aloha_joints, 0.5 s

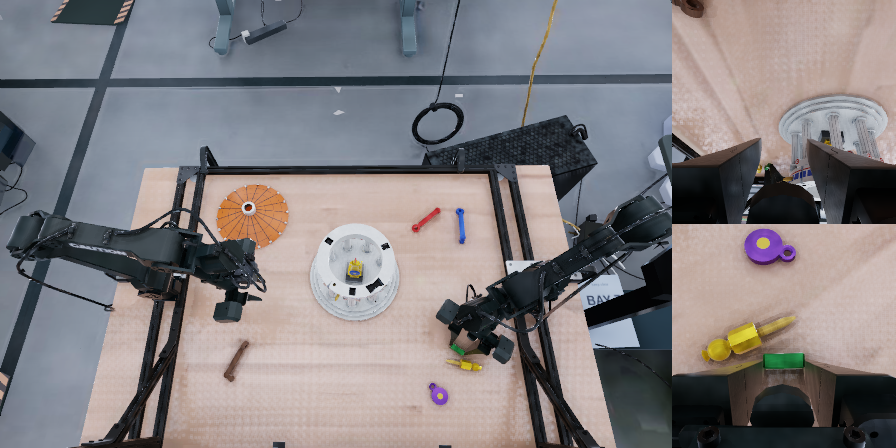R joints 26 69 15 -8 -13 157, -137 -273 16, -41 30 -86, 59 81 0, 34. L joints -4 57 41 -40 3 0, -32 200 152, -9 -54 -84, 99 -9 -5, 37. Camera -265 1 1040, 41 3 -91, 1 -100 -2
[-0.077, 0.999, 0.714, -0.695, 0.056, 0.001, 0.47, 0.459, 1.200, 0.258, -0.142, -0.229, 2.735, 0.42]

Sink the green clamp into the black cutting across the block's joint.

[-0.082, 0.897, 0.650, -0.706, 0.055, -0.019, 0.47, 0.459, 1.200, 0.258, -0.142, -0.229, 2.735, 0.01]
